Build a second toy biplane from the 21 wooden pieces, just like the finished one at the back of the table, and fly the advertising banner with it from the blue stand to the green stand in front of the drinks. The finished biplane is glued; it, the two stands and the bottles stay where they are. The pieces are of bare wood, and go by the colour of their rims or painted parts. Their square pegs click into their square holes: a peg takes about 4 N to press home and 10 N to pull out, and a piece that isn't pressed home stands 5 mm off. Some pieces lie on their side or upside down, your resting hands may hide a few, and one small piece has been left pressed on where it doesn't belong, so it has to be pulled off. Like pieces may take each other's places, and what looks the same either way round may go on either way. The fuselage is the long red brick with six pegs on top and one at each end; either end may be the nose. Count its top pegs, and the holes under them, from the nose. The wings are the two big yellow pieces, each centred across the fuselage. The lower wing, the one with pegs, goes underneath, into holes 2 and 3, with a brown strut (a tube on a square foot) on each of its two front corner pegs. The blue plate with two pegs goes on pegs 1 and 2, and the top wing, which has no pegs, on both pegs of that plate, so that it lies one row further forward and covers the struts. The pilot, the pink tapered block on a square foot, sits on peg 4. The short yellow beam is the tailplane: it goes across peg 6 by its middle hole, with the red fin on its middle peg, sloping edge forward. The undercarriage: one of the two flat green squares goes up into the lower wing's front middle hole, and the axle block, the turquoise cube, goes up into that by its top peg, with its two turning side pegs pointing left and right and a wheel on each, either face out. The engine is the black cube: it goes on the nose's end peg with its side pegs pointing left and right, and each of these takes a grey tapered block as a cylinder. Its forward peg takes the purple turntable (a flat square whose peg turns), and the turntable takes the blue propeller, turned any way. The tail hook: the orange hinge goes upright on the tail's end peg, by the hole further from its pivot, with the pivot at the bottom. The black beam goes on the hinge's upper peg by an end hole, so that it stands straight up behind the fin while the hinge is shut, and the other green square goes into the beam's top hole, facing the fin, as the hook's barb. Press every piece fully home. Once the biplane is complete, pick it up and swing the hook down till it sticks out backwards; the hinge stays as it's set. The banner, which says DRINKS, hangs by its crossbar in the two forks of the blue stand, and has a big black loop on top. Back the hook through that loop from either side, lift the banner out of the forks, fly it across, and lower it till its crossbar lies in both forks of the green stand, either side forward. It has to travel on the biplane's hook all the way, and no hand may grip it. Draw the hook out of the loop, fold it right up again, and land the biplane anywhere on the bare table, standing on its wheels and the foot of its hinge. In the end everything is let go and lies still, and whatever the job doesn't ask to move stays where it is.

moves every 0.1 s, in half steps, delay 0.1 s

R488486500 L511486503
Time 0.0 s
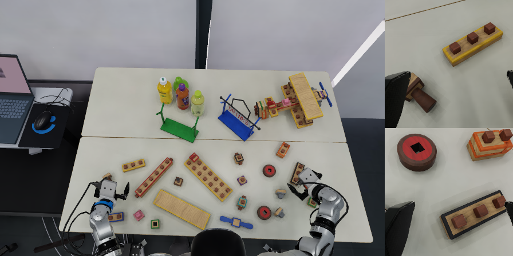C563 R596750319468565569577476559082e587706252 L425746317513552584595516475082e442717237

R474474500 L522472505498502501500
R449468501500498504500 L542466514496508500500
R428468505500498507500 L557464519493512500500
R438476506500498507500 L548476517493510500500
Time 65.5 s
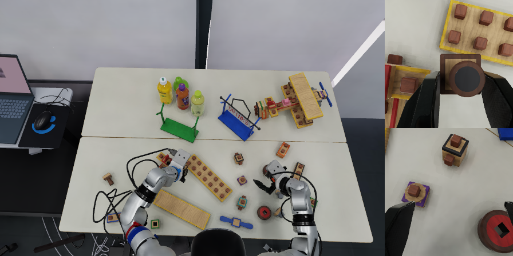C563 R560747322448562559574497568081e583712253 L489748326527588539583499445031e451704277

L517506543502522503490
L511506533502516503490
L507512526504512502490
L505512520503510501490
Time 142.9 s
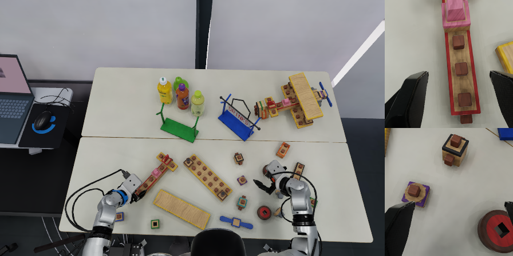C563 R560747322448562559574497568082e583712253 L448747309541577549568510427052e432694243

L455478457495520526500
L461482468496518521500
L462482472496518521500
L454488463492520526500
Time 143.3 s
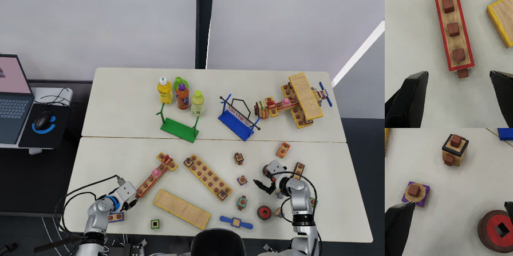C563 R560747322448562559574497568082e583712253 L441745301536584541558514420053e431687239

L442496449485524533500
L445492456485526533500
L449496459482526532500
L449504456481526533500
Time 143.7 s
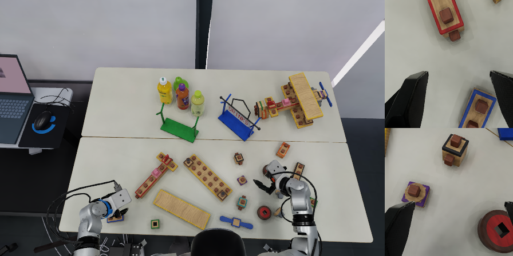C563 R560747322448562559574497568082e583712253 L432744293526592530544516412053e431684236

L453508458478526533500
L458510462476524529500
L470508474482516520500
L473514475481514519500
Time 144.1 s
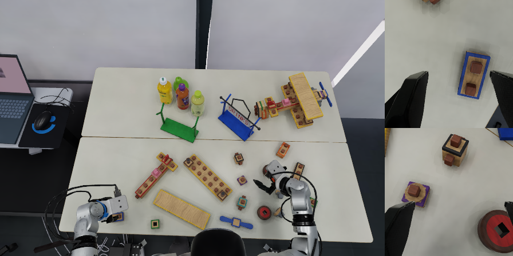C563 R560747322448562559574497568082e583712253 L425745287513598516527512405053e431682237

L476518473480512517500
L476518473478512518500
L480516479483510515500
L483516484487508513500
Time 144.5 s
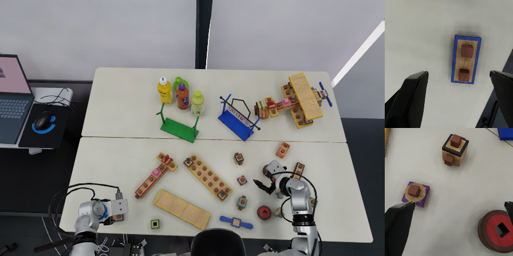C563 R560747322448562559574497568082e583712253 L422746284506600507519506402053e431680240

L487518487487506510500
L487520487488506512500
L487520487487504510500
L490516487491500505500
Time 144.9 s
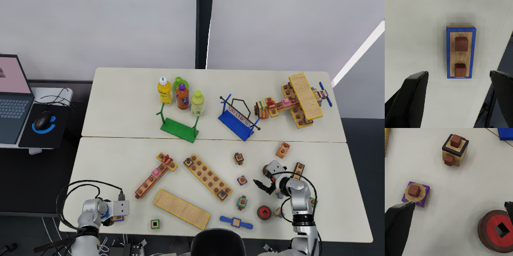C563 R560747322448562559574497568082e583712253 L420749282498600499511499401053e432678244

L491508489495498503500
L490508487497494499500
L491502494
L490500495
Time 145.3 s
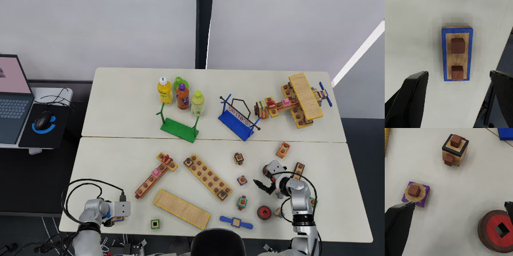C563 R560747322448562559574497568082e583712253 L420750282497600497510497401053e433675247

L491502494
L492502495e497504495
L496500498
L500494512
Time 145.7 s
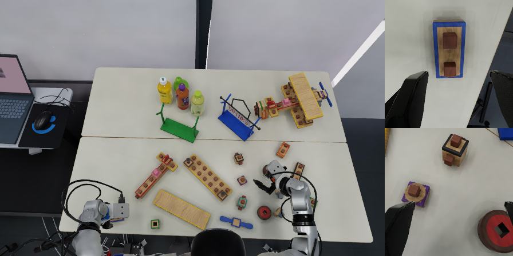C563 R560747322448562559574497568082e583712253 L419751279496600494511495401053e434675248

L502492515507502500500
hold
L499502494
hold
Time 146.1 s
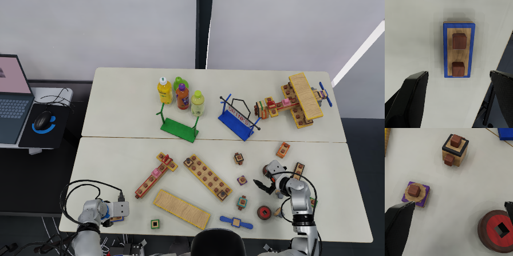C563 R560747322448562559574497568082e583712253 L419750282497600498512498401053e433675247

hold
hold
hold
hold
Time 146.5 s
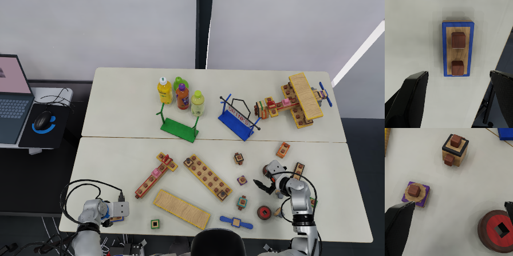C563 R560747322448562559574497568082e583712253 L419750281496600497511498401053e434675248

hold
L502518499
L502532499499498498500
L502538503
L501532509507492496500
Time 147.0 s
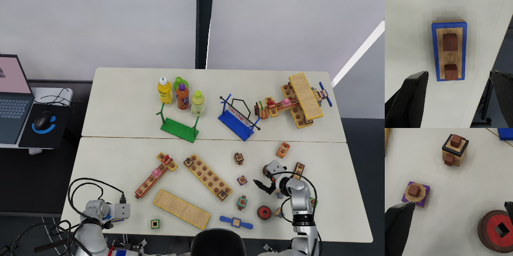C563 R560747322448562559574497568082e583712253 L418753280494600493509494401053e435673252

L502524518510494496500
L502512518509496499500
L500508514507498500500e496510498
L498510508504496500500e494512494
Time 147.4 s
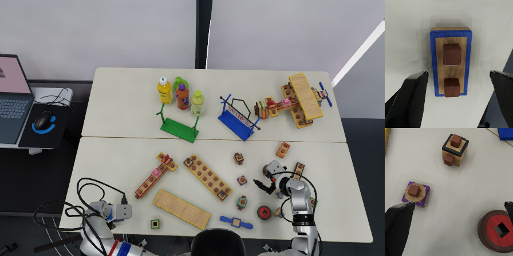C563 R560747322448562559574497568082e583712253 L419758279496600493511494401053e438675259

L497514507
L495510510
L497510511
L497508507506498501500
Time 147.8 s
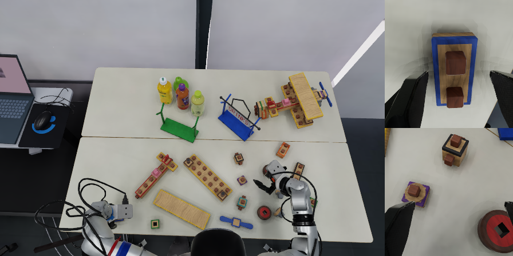C563 R560747322448562559574497568082e583712253 L419761280496600493511494401053e437677259

L496504505506498501464
L494500501503496501464
L493500500503496501477
L493500500503496501486
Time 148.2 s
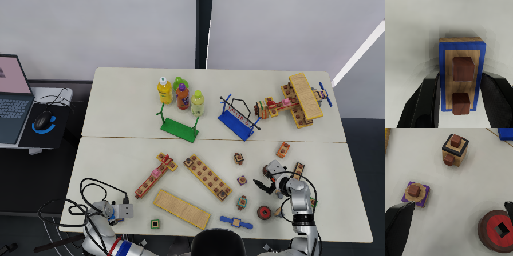C563 R560747322448562559574497568082e583712253 L420762281496600495511495401031e438678260

L493500500501498502486
L492500498501498502486
L492498498
L492500498
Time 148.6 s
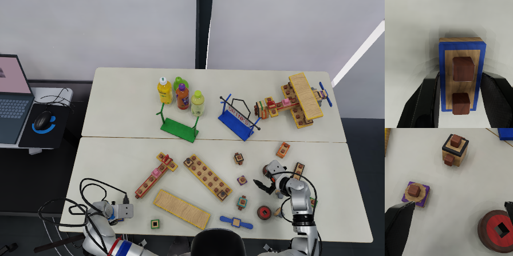C563 R560747322448562559574497568082e583712253 L420762281497600495511495401031e438678260

L493500500
L493500500
L494500499
hold
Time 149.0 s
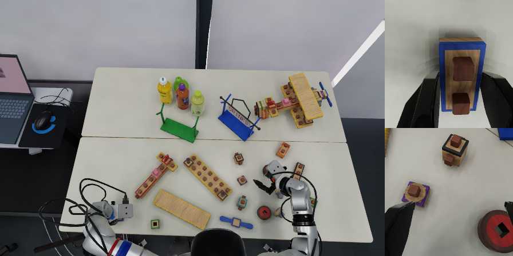C563 R560747322448562559574497568082e583712253 L419762281497600496511496401031e438678260

hold
hold
L499482498
L499464498
L507444496
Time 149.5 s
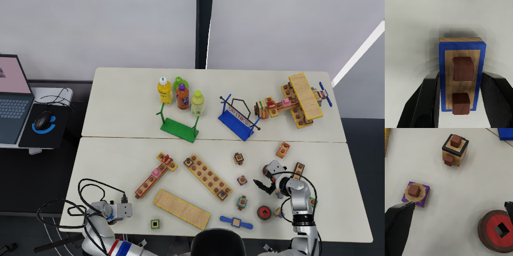C563 R560747322448562559574497568082e583712253 L419760282496600498513499401031e437677258

L510436486494502499490
L533428489493508500490
L555426494491516501490
L572456510494522506490
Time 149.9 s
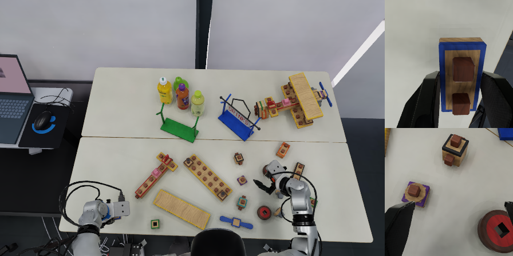C563 R560747322448562559574497568082e583712253 L422749281499600498515498401031e433676245

L575486519499524506490
L571508520500520504490
L564524517503516501490
L552534512502512499490
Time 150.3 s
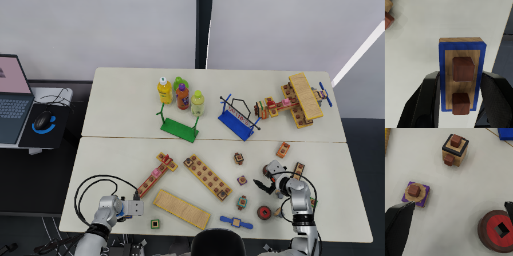C563 R560747322448562559574497568082e583712253 L433747282496600495504495400031e433676245

L546536509501510497490
L539528509502508496490
L529518508502506496490
L521516508502504496490
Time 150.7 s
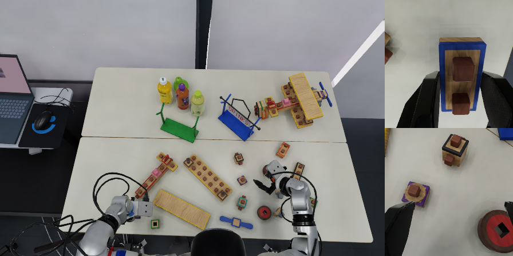C563 R560747322448562559574497568082e583712253 L438753283495600494500494400031e436673253

L517516508
L515514509
L515512509
L515512509503504498490
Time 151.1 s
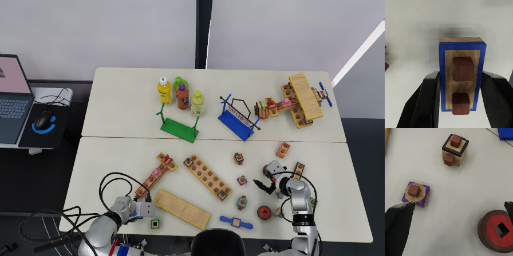C563 R560747322448562559574497568082e583712253 L440756283495600494499494400031e437673257

L515512509503504498490e501512509
L514512510503504498490e499512506
L514502519507506496490
L510494524508506497490
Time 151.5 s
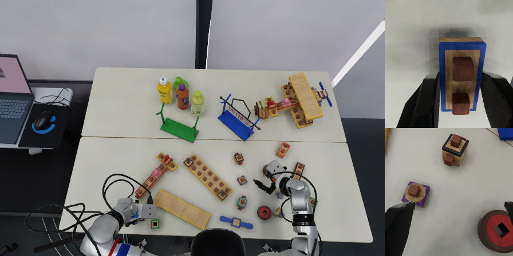C563 R560747322448562559574497568082e583712253 L440759282495600492500492400031e438674258

L512494516505506497490
L509496511503506498490
L510496508
L510496508
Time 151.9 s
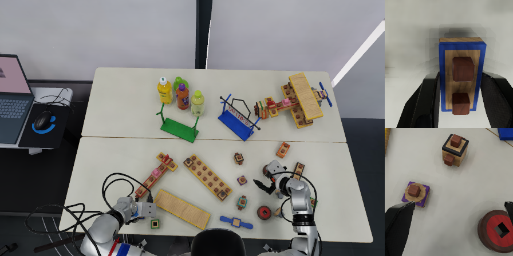C563 R560747322448562559574497568082e583712253 L441759283496600494499494400031e438674258

L508498505
L507498503
L504498502
hold
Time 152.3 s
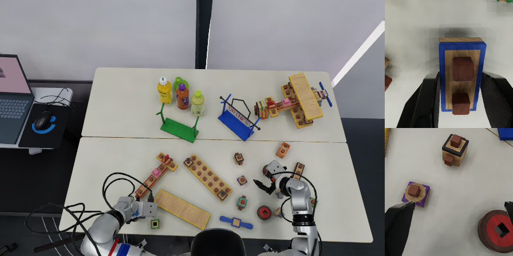C563 R560747322448562559574497568082e583712253 L441759284496600495497495400031e438674258

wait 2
L503506501
L506510501
L506516501
L504512502500500500490
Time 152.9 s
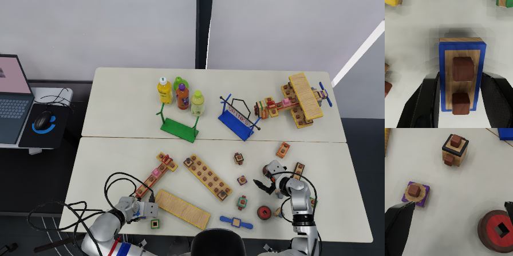C563 R560747322448562559574497568082e583712253 L442760284496600495496495400031e438675259

L501510502
L501510502
L497508499e494510494
Le493508493
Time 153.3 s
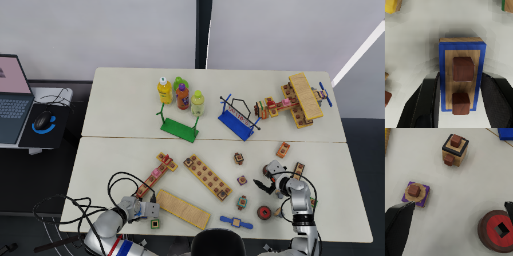C563 R560747322448562559574497568082e583712253 L443762285496600495494494400031e439676261

hold
hold
hold
hold
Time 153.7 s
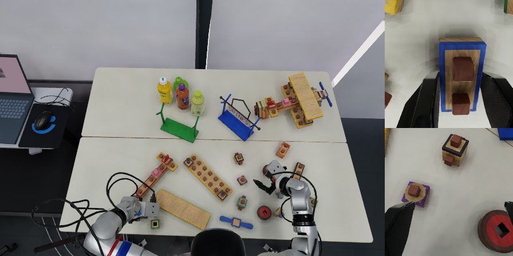C563 R560747322448562559574497568082e583712253 L443762285496600495495495400031e438677261

hold
L499500498500498500519
L499500498500498500519
L499500498500500500514
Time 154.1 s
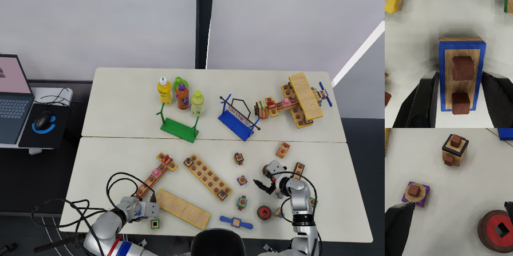C563 R560747322448562559574497568082e583712253 L443762285496600495495495400041e438677261

hold
hold
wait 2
L500490500
L500480500
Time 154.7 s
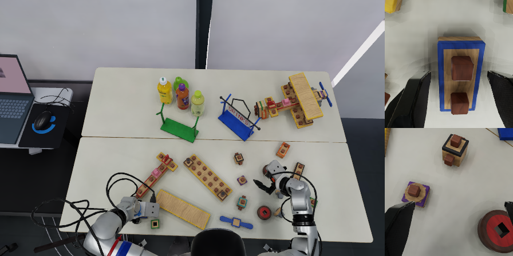C563 R560747322448562559574497568082e583712253 L443762285496600495495495400048e438676260

L500464500
L501454497
L498434497498500497500
L496420498499500494500
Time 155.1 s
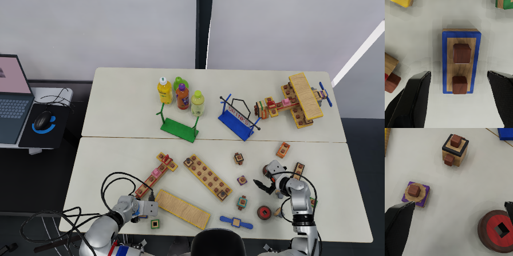C563 R560747322448562559574497568082e583712253 L443757285497600497496496400048e437675256

L494426499499502479505
L492440498497504469505
L488468500498504459500
L489486505499502453500
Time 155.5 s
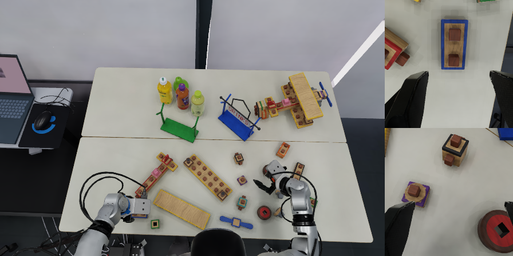C563 R560747322448562559574497568082e583712253 L441744285509599496497497400052e433674247

L490508504499502453500
L493514504501500457500
L495510508504498469500
L498504515508496479500
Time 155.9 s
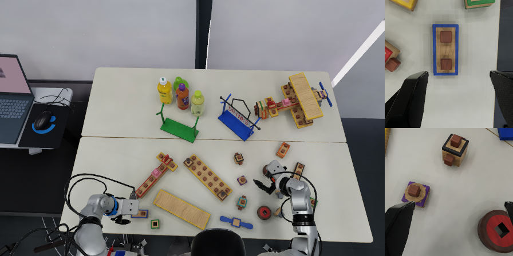C563 R560747322448562559574497568082e583712253 L439747283533594491494493400052e435675252

L501504516509496485500
L498510513507496489500
L498510513505498490500
L500510514505498490500
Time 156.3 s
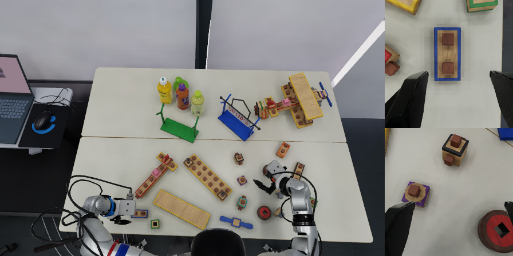C563 R560747322448562559574497568082e583712253 L440749283541591493494495400052e436678257

L500508514506498491500
L500500514506498494500
L498496513
L498494508
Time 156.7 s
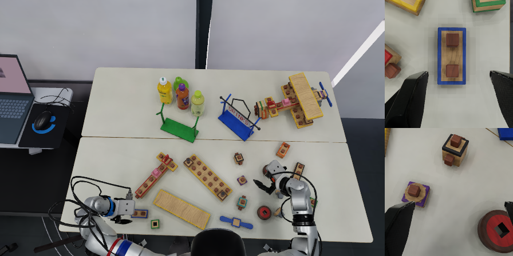C563 R560747322448562559574497568082e583712253 L440752284546589495495497400052e438683260

L499496506
L498498504
L497498502
L498498504
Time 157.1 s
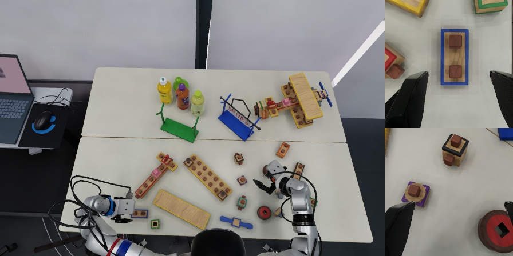C563 R560747322448562559574497568082e583712253 L440751285546589495495497400052e438683260

hold
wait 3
L504514500
L512530500
L514538500
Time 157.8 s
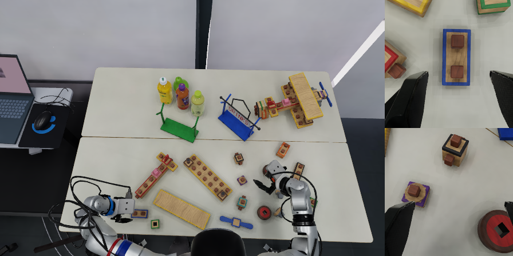C563 R560747322448562559574497568082e583712253 L440753284546588495496496400052e437684260

L517530513506504499500
L518520517510504501500
L513508518509502499500
L509500515506502501500
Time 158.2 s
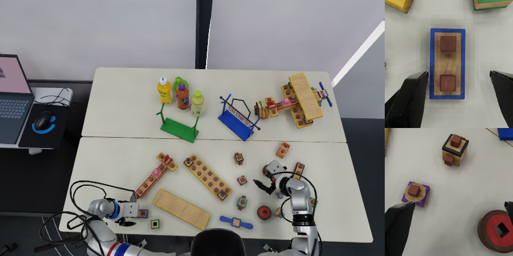C563 R560747322448562559574497568082e583712253 L442758282546589493496495400052e437687257

L503502505
hold
hold
hold
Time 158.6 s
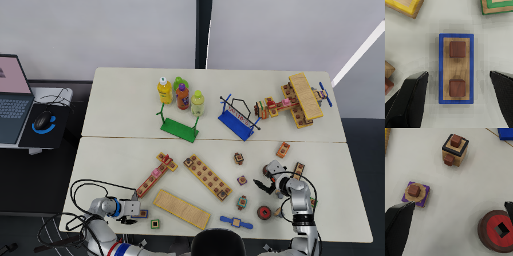C563 R560747322448562559574497568082e583712253 L443758284545589495495497400052e437688257

hold
hold
hold
hold
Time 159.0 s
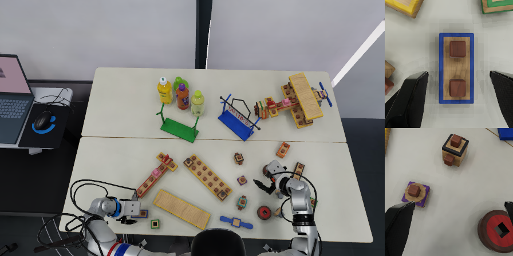C563 R560747322448562559574497568082e583712253 L443759284545589495495497400052e437688257

hold
hold
L496486500501500497500
L491472501
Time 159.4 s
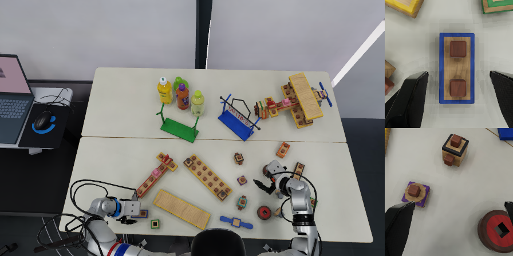C563 R560747322448562559574497568082e583712253 L443758285545589496495498400052e437688257

L489462502501502494500
L488458503
L493470504
L495482503
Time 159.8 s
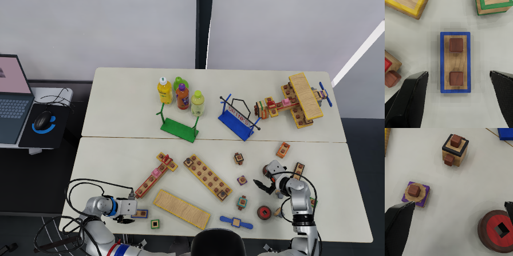C563 R560747322448562559574497568082e583712253 L441754285546588495494498400052e436686256

L501492502
L501494502
L499494503
L499494503
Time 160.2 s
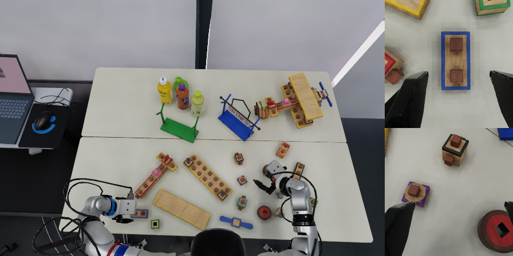C563 R560747322448562559574497568082e583712253 L441753285547588495494498400052e436686256

L499494503
hold
hold
hold
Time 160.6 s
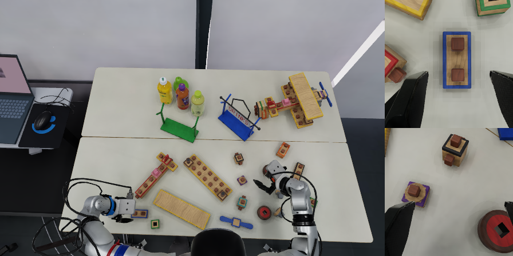C563 R560747322448562559574497568082e583712253 L441752285547588496494499400052e436685256

hold
L500486474501504502529
L501472445501506502529
L501478445499506503517
L507486439503520505500
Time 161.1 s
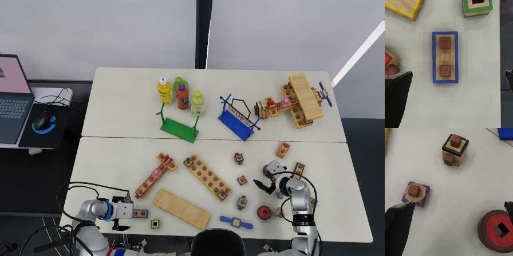C563 R560747322448562559574497568082e583712253 L440748282546589497494500400079e434681252

L501482436509530511500
L493476427512540516500
L497480431511544514500
L498484440511544514500
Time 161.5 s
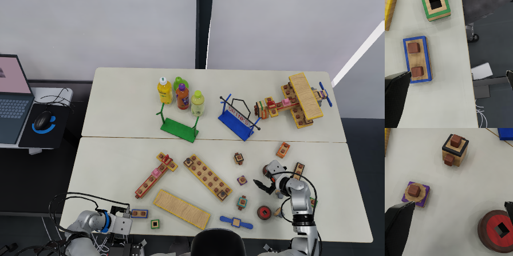C563 R560747322448562559574497568082e583712253 L439743271539592496477505403081e434672244

L497484445511544514500
L498488454511544514500
L497490462511544514500
L499494468511544514500
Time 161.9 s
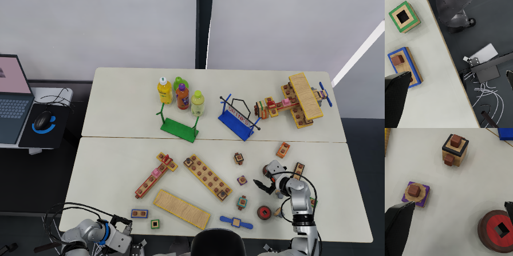C563 R560747322448562559574497568082e583712253 L438739264530595496454511412081e435667236

L498494473511544514500
L499498479512544516500
L499500484511542517500
L502502492511542517500
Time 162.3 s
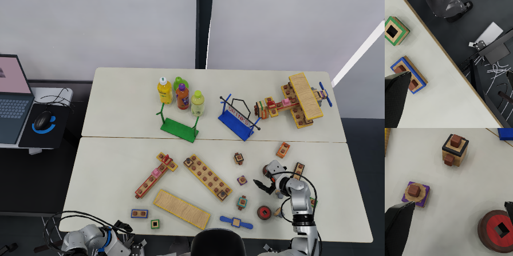C563 R560747322448562559574497568082e583712253 L437737261521598499433514427081e436666231

L501502497511542517500
L501506506512544516500
L502508511511544517500
L503512517511544517500
